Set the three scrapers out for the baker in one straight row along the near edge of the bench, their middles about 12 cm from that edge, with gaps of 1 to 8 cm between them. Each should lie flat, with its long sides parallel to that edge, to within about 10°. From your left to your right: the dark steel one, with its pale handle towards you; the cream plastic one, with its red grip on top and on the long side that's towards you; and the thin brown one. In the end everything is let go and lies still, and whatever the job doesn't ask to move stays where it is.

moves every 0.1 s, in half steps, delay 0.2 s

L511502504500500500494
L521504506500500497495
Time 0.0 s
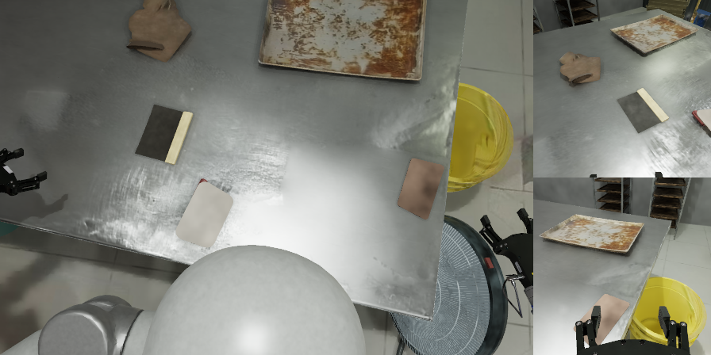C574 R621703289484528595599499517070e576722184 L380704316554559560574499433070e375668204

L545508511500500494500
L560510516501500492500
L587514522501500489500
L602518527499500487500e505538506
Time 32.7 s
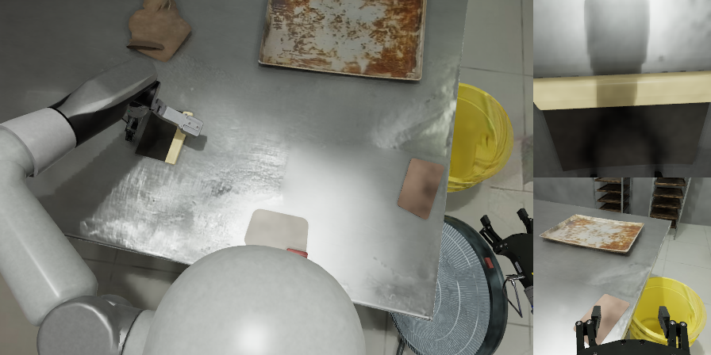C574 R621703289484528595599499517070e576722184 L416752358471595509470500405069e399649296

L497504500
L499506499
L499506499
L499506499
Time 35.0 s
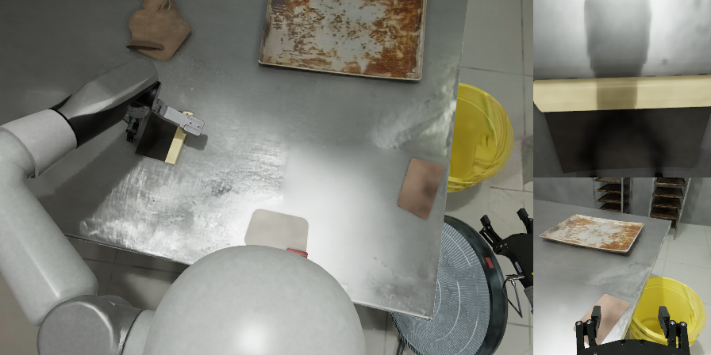C574 R621703289484528595599499517070e576722184 L417753358472595509471500404069e399650296

L548502509500532500500
L549502507500534500500
L549502504499534499500e507506505
L549502502499534499500e504508504
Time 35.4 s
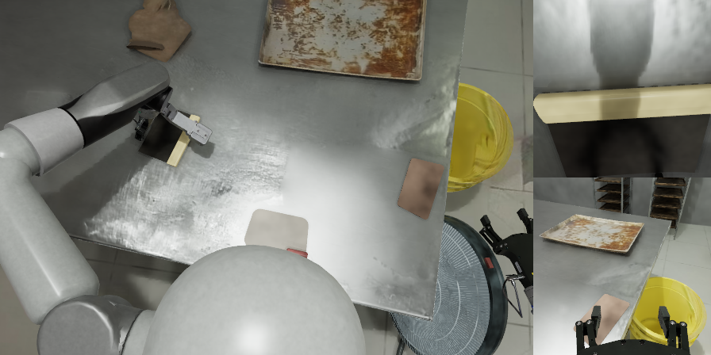C574 R621703289484528595599499517070e576722184 L425753359474596513455500411070e401650297

L548502497499532499500
L550502496500532500500
L551502495500534500500
L550502490499534499500
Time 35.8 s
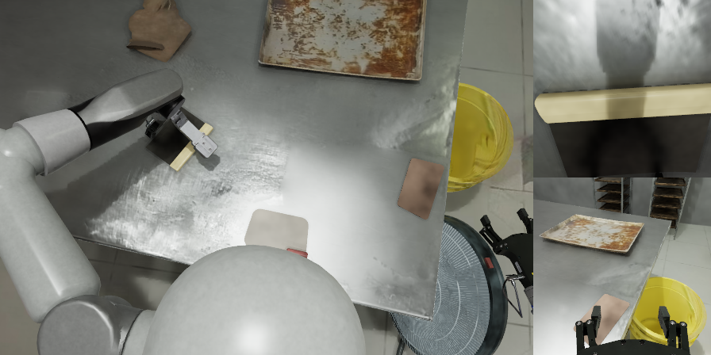C574 R621703289484528595599499517070e576722184 L433753360477596518437500422070e402650298

L500500500500500500500
L500500500500500500500
L501500507501510501500
L510500499500506500500
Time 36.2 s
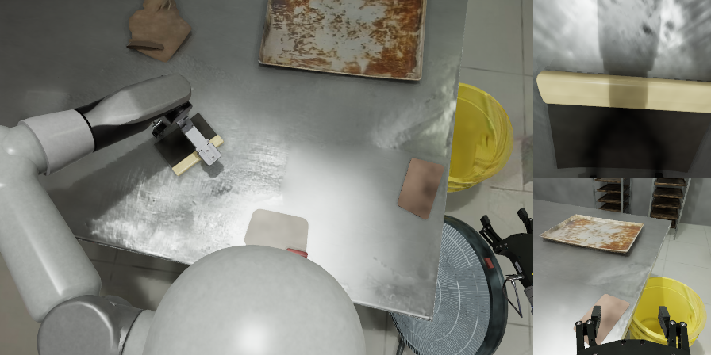C574 R621703289484528595599499517070e576722184 L438753359479596521429500430070e403649298

hold
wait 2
L506500498499504499500
L510500496499506499500
L516500494500508500500
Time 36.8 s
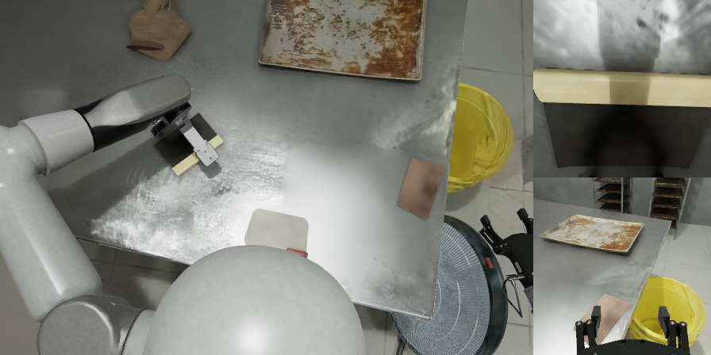C574 R621703289484528595599499517070e576722184 L438753360480595522426500433070e403649298

L520500493500512500500
L523500493499514499500
L526500493499516499500
L535500491500524500500
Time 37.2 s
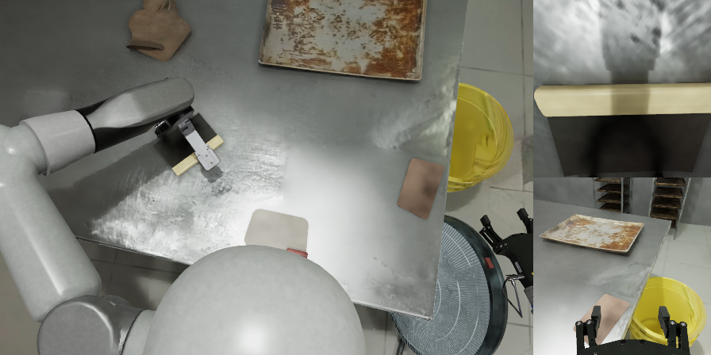C574 R621703289484528595599499517070e576722184 L441753359482596523422500438070e404649299

L541500485500530500500e497508500
L542500481500532500500e493510498
L541504477499532499500
L541502477499532499500
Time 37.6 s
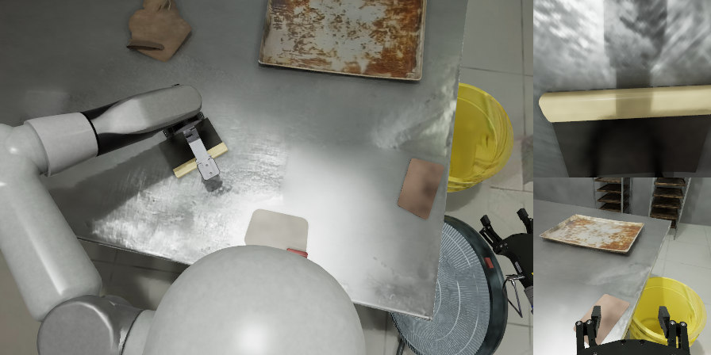C574 R621703289484528595599499517070e576722184 L449753357486596526411500453070e404649299

L538500474500532500500
L539500471500534500500
L537500470499534499500
L533500468499532499500e488510495
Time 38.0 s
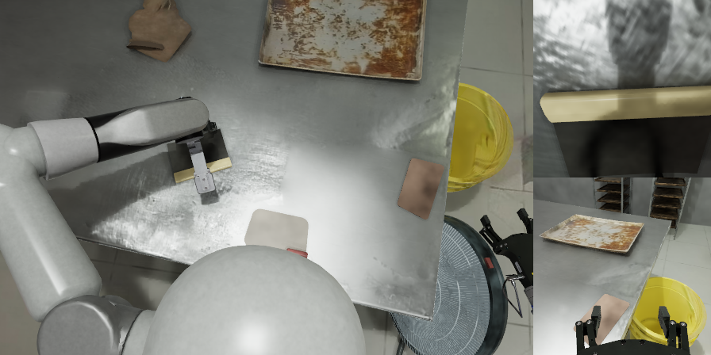C574 R621703289484528595599499517070e576722184 L457753352493596528403500476070e403649299

L532500466500532500500e486514494
L526502463500532500500
L528500462499532499500
L521500460499526499500
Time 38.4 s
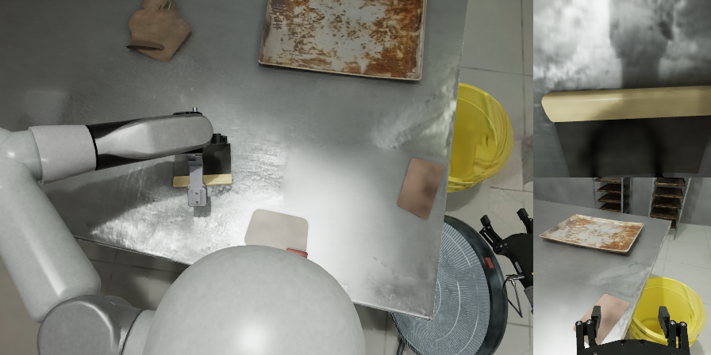C574 R621703289484528595599499517070e576722184 L464753346500596529400500501070e402650298

L512500460500522500500
L501500456500512500500
L494500457e475514484
L490500455e473518484
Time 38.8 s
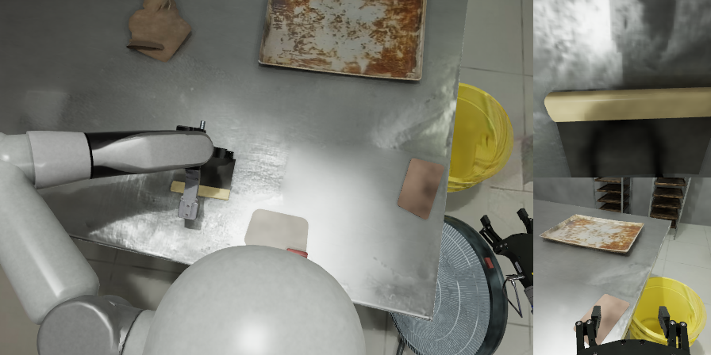C574 R621703289484528595599499517070e576722184 L467753339505596529402500518070e400649297

L491502457
L491500457
L491500457
L491500457
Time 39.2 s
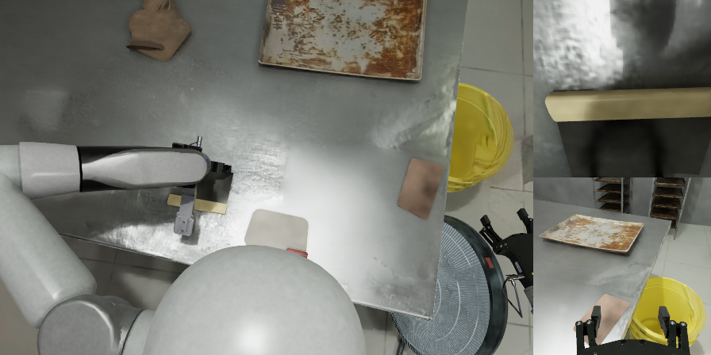C574 R621703289484528595599499517070e576722184 L466753329506596529402500519070e395651293

L488500457
L491500457499504501500
L497500457499508501500
L498500464497506500500e484514488
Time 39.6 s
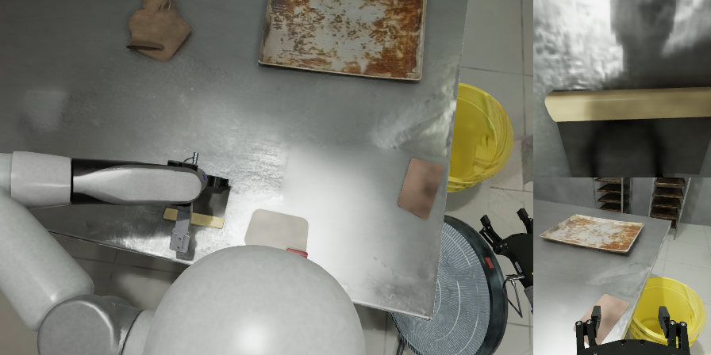C574 R621703289484528595599499517070e576722184 L464753320506596528402500520070e392652291

L495500473e484514488
L495500486
L499500496
hold
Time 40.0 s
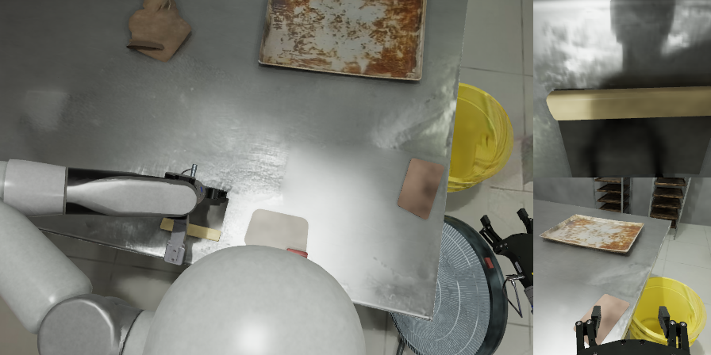C574 R621703289484528595599499517070e576722184 L464753313507596527403501523070e390654289

hold
R501506507495500497500 L497498503
R503512513488500492500 L498494504
R505522527477498483500e558458475 L499482508
R509530540467498478500e581442477 L502470511
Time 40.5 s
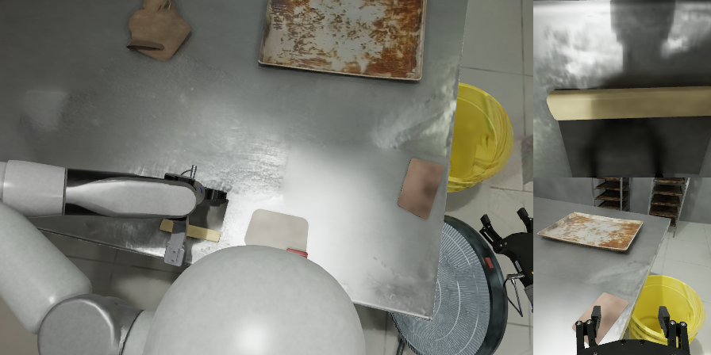C574 R622704290485531594599498516070e578720183 L464753313507596526403501523070e389653288

R506542546458494473500 L489454515497500500500
R508542551455494470500 L475442517493500501500
R511542554452492470500 L445432522487498503500
R511538557454490472500 L422428521483498505500
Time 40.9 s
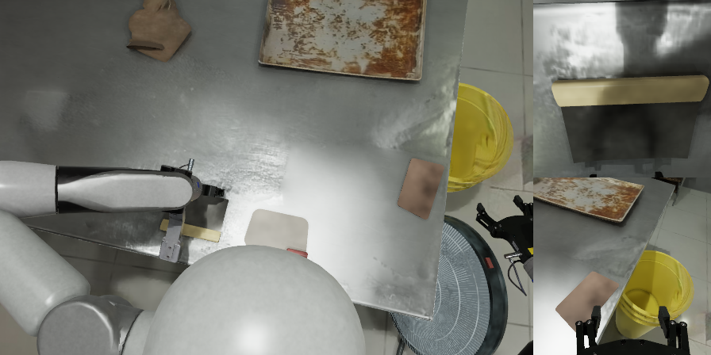C574 R624712298491555583597487519070e593710183 L462746314506597523403500524070e387651285

R511536549455488470500 L409428521480496504500
R509534540457486469500 L405430520479496503500
R501534526461482468500 L424444520484496503500
R496530514464478468500 L442456516489496502500
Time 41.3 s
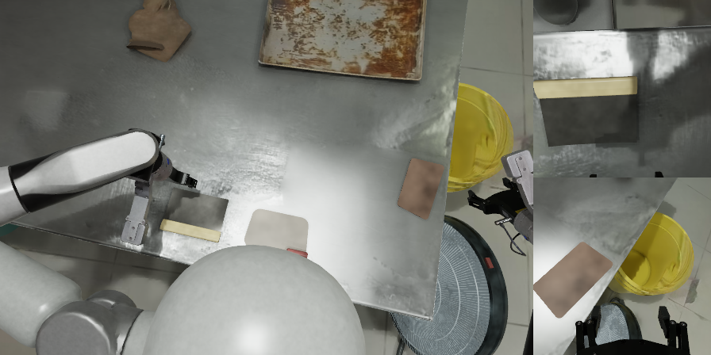C574 R625722308499581559592477533070e613691194 L446733315502600507403500524070e379649275

R490530506463474471500e520450571 L471478510
R488528505463470471500e510480577 L491492508
R484526509463466474500
R475524514466466480500 Le503482500
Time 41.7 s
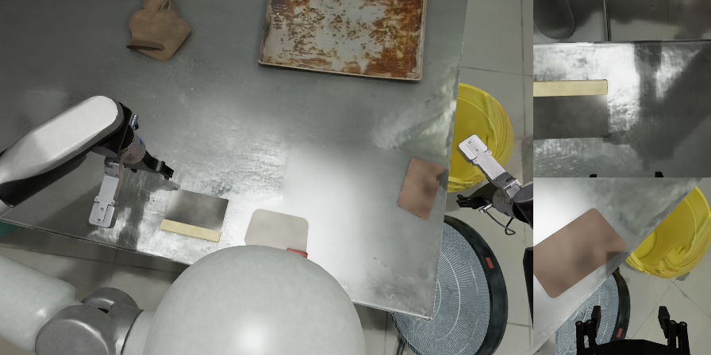C574 R624731309510593534579472555070e620677207 L436726317500600499403500523070e376648270

R472528511466468482500 Le503480500
R481526509463468482500 L498496504
R485524508461468484500e486414598
R487524506458466483500e472414607
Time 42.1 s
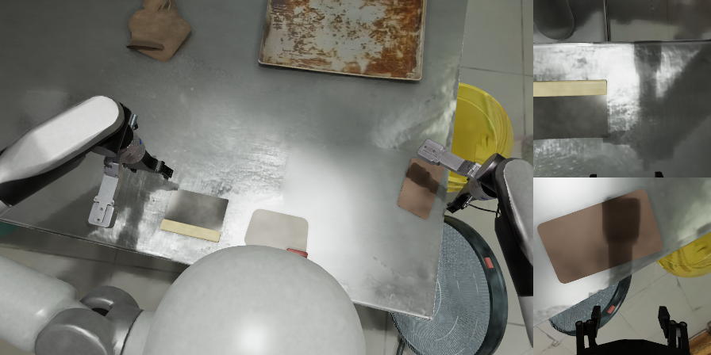C574 R618740308517598511560480578070e620672223 L436726317500600499403500523070e376646270

R495516510467472484500e468432593
R498506513478478487500
R498502507489490494500
hold
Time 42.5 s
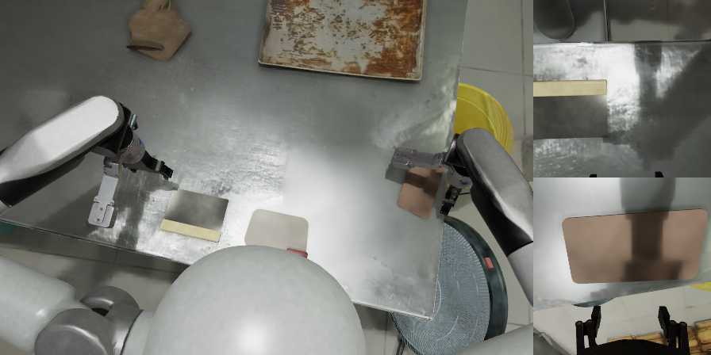C574 R615746308525596491541498591070e616659240 L436726317500600499403500522070e376646270

hold
hold
hold
R500508503
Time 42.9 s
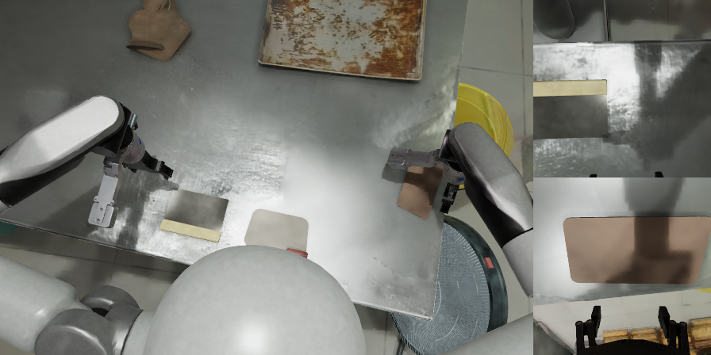C574 R615746309527595489538500592070e614658244 L436726317500600499403500523070e376646270

R500514503
R500522500
R500526500e494490511
R500522500e492484512
R505510503
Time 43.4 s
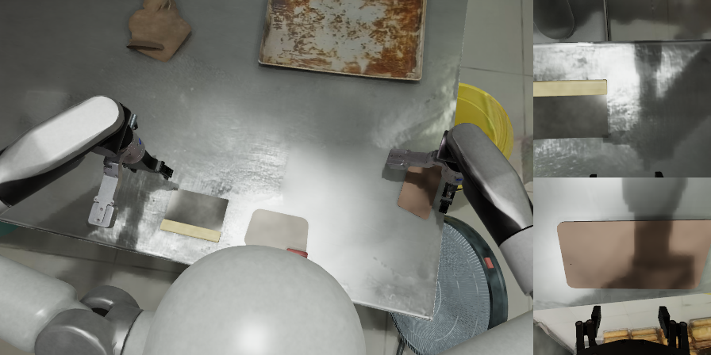C574 R615750309527596488539500592070e614658244 L436726317500600499403500523070e376646270

R501508501
R500508500
R499508499e494482508
R499506499e492478509
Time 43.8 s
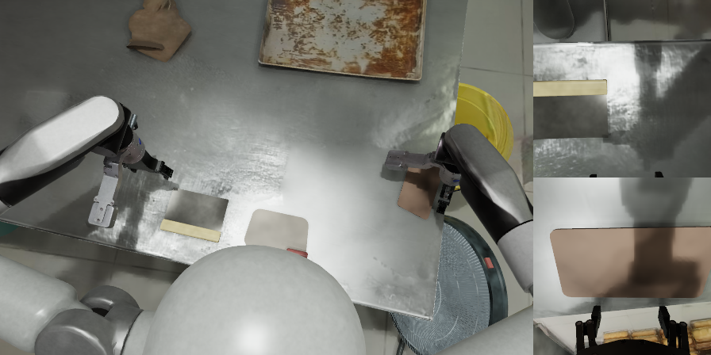C574 R615752309528595489539500592070e613657246 L436726317500600499403500523070e376646270

R505498503
hold
R499502501
R499504501
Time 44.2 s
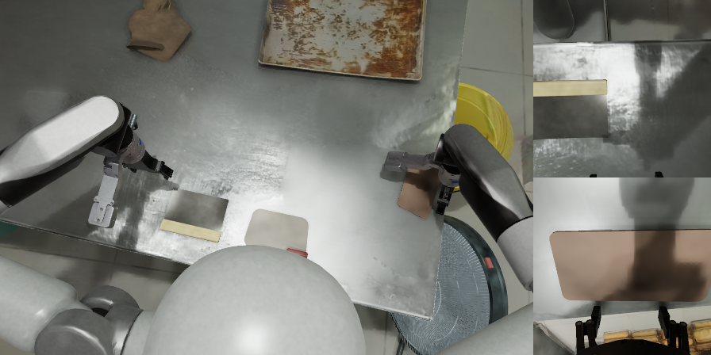C574 R615753309527595488539500592070e612655248 L436726317500600499403500523070e376646270

R500504500e495486507
R500506500e494484508
hold
hold
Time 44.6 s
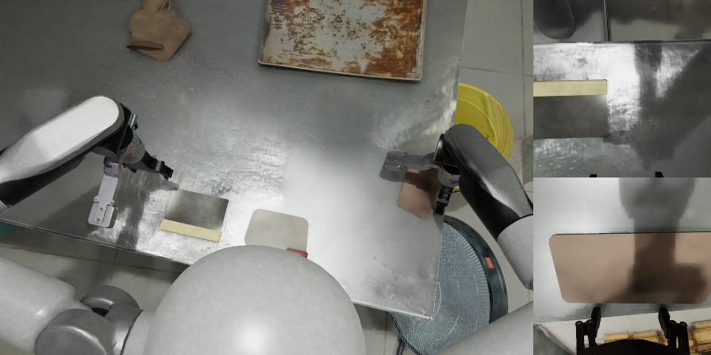C574 R615754309527596488539500592070e611654248 L436726317500600499403500523070e376646270

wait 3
R501504499
R501504499
R501506499
R501506499
R501506499
R500506497
R500506497
R501506499
R501506499
R500506497
R500506497
R501506499
R501506499
R500506497
R500506497
R501506499
R501506499
R500506497
R499504499
R497500500
R493500501
R490500504
R481500509499494501500
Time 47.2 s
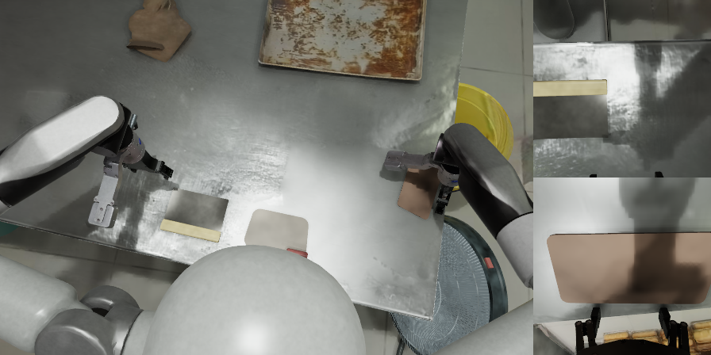C574 R615754310527595488539500592070e611653249 L436726317500600499403500523070e376646270

R474500513500488503500
R471500518501478501500
R469500522500468500500
R465500521499466501500
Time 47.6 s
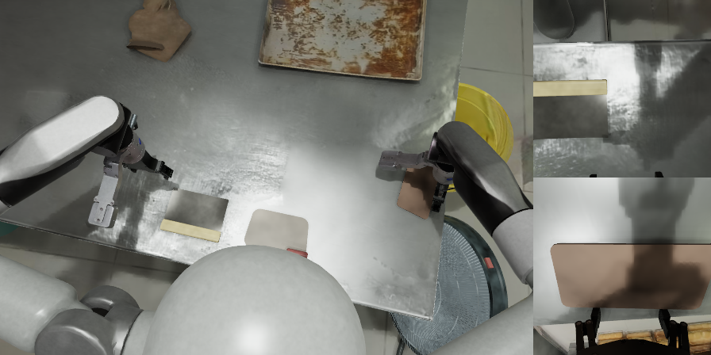C574 R613754311528596489535500594070e610653250 L436726317500600499403500523070e376646270

R466500519499466501500
R466500516500466500500
R465500515500466500500
R465500512500466500500
